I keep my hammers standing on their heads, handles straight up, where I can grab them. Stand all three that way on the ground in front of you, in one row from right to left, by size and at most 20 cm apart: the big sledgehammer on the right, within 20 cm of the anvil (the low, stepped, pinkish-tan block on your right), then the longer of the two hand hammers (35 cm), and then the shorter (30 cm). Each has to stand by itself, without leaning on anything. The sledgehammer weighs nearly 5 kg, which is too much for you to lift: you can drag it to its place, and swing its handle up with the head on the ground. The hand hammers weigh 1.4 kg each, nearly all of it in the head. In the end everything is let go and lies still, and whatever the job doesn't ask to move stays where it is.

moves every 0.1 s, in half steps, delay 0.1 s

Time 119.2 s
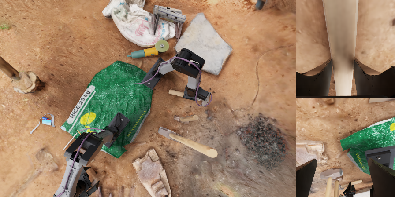C580 R428737184503600501442501581087 L578788309521598494475499403034

L491512504500498507490
L491512504500498507490
L492512503499498506490
L492512503499498506490
L491512502500500507490
L491512502500500507490
L491512502499500506490
L491512502499500506490
L491512502500500507490
L491512502500500507490
L492512503499500506490
L492512503499500506490
L491512502499500506490
L491512502500500507514
L491512502502500506511
L491512502501500504509
hold
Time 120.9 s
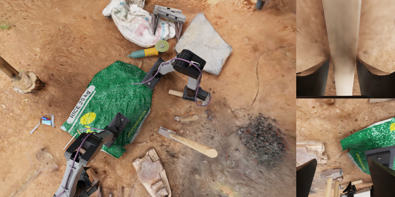C580 R428737184503600501442501581087 L576790310519598495475500403045

hold
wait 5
L502500499498500501460
L502500499498500501460
L500500500500500500466
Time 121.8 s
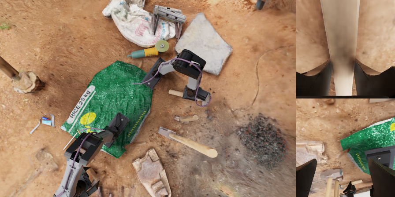C580 R428737184503600501442501581087 L576790310519598494475499403035

L500500500500500500466
L500500500500500500466
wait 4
L500488497501498504490
L501476494502496509490
L504460482501488512490
L503452470501480512490
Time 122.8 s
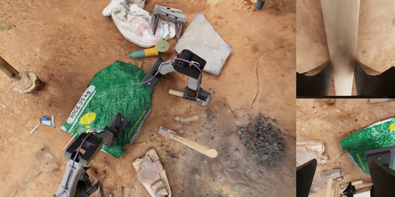C580 R428737184503600501442501581087 L576788309514599496476500403034

L500448460500474510490
L498448451498468507490
L496448448496466505490
L493446448496464505490
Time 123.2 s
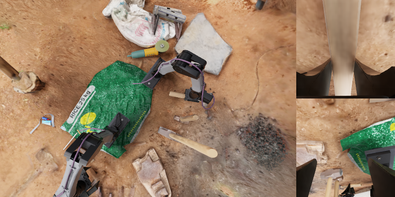C580 R428737184503600501442501581087 L575783305506600500489501401034

L483436448496466508490
L474426449496468511490
L460418460495476514490
L451412465492482516490
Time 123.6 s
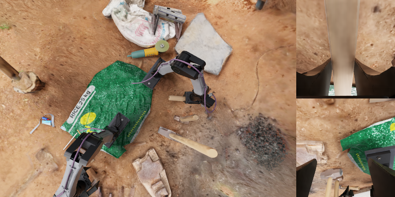C580 R428737184503600501442501581087 L571776300497600503501503400034

L450414467489486518490
L453418468487488522490
L463428468486488525490
L469434466486488528490
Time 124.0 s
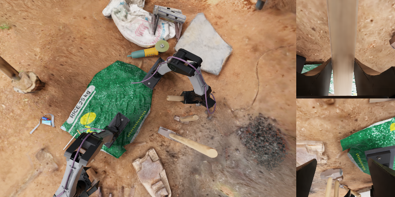C580 R428737184503600501442501581087 L563766299483599504505505400034

L480440460485484526490
L487448457483478528490
L498456454483472528490
L504458452482468529490
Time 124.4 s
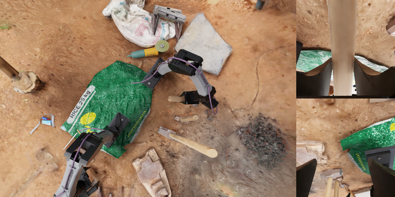C580 R428737184503600501442501581087 L563761297475597501510504401034

L509460453481464532490
L513460455481460532490
L520462457480458533490
L523464460480458530490
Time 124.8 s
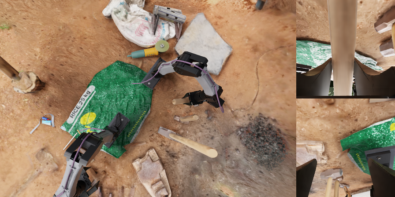C580 R428737184503600501442501581087 L567758293463593493526502403034

L526468465480458530490
L530468470481458527490
L534470475482456526490
L536472481484456525490
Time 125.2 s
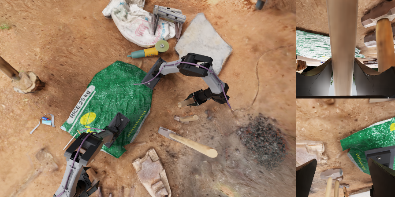C580 R428737184503600501442501581087 L572756290453585476545499411034

L536472485484458525490
L537474492484458522490
L535476496484458522490
L536478501486458521490
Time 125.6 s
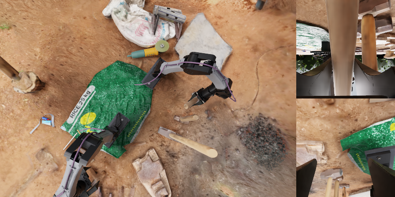C580 R428737184503600501442501581087 L577754290452578461560497420034

L534482505487458522490
L532484509488458521490
L530488513488458521490
L525490516488460521490
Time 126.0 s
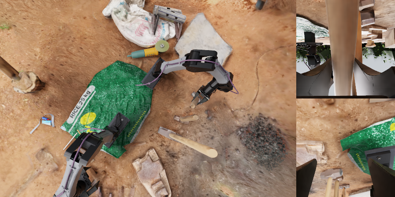C580 R428737184503600501442501581087 L582751291455570445574495433034

L520494520487462522490
L514496522488464521490
L508500521490466520490
L503502520493470520490
